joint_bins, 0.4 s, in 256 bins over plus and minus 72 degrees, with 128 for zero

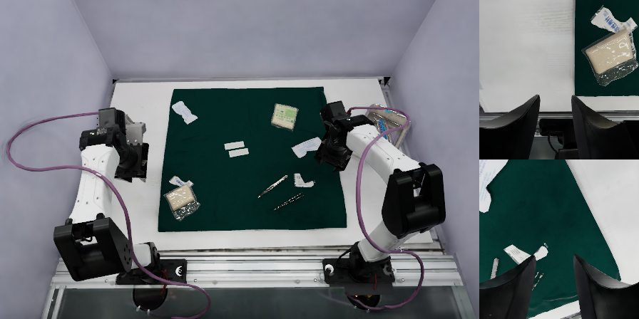R joints 13 93 70 -53 14 44, 313 -245 90, 27 -18 -95, -52 -85 1, 45. L joints 9 76 68 -65 2 9, 242 346 152, 28 0 -96, 0 -100 0, 38. Camera -161 42 963, 49 0 -87, -1 -100 0

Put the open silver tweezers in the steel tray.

167 135 130 108 135 196 135 128 128 128 128 128 128 113
